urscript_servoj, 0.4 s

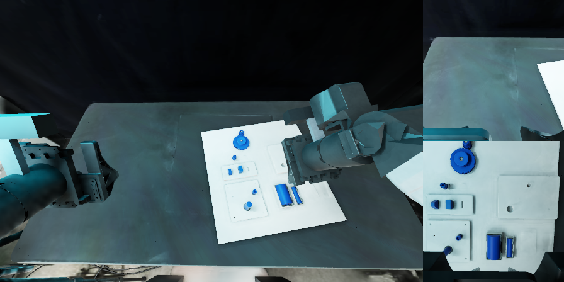R joints 9 105 96 -65 0 -1, 359 -193 146, 27 4 -96, 18 -98 1, 40. L joints 1 72 72 -41 -1 0, 338 258 233, 75 2 -67, 2 -100 -1, 74. Camera 232 14 552, 51 3 -86, 1 -100 -2
servoj([0.1576, 1.8333, 1.6700, -1.1318, 0.0015, -0.0225]) # right
rq_move(117) # right
servoj([0.0140, 1.2600, 1.2523, -0.7181, -0.0089, 0.0027]) # left
rq_move(0) # left

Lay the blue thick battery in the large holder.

servoj([0.1593, 1.8451, 1.7474, -1.1981, 0.0067, -0.0040]) # right
rq_move(112) # right
